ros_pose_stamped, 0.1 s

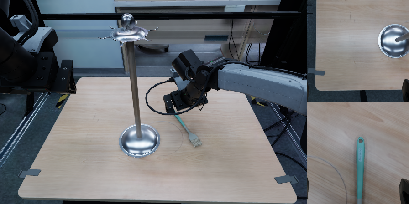R 464 47 82, 43 23 -87, 43 -90 -2, 97. L 274 356 309, 48 0 -88, 0 -100 0, 98. Camera -41 118 557, 74 4 -67, 3 -100 -2
right_pose: {position: {x: 0.4641, y: 0.0469, z: 0.0825}, orientation: {x: -0.944, y: -0.211, z: -0.244, w: 0.068}}
right_gripper: {position: 0.0973}
left_pose: {position: {x: 0.2739, y: 0.3556, z: 0.3092}, orientation: {x: -0.969, y: -0.002, z: -0.247, w: 0.000}}
left_gripper: {position: 0.0982}

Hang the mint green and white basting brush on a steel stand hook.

right_pose: {position: {x: 0.4723, y: 0.0464, z: 0.0633}, orientation: {x: -0.947, y: -0.213, z: -0.232, w: 0.060}}
right_gripper: {position: 0.0909}
left_pose: {position: {x: 0.2738, y: 0.3556, z: 0.3093}, orientation: {x: -0.969, y: -0.002, z: -0.247, w: 0.000}}
